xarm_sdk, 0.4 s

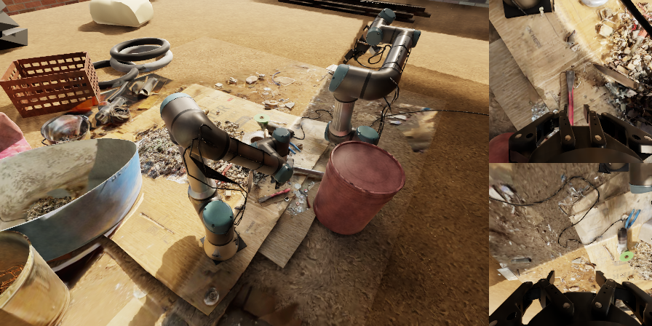R 372 -669 430, 47 -2 -88, 1 100 -1, 88. L 101 72 69, 1 0 -100, 99 -16 1, 38. Camera -548 702 1042, 60 -41 -68, -56 -83 0
right.set_servo_cartesian([371.6, -669.1, 430.3, -179.1, 28.2, 179.9])
right.set_gripper_position(850)
left.set_servo_cartesian([100.9, 72.3, 69.1, 179.6, -0.2, 80.8])
left.set_gripper_position(366)

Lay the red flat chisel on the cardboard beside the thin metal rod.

left.set_servo_cartesian([93.2, 84.6, 43.5, 179.9, 0.1, 81.3])
left.set_gripper_position(369)
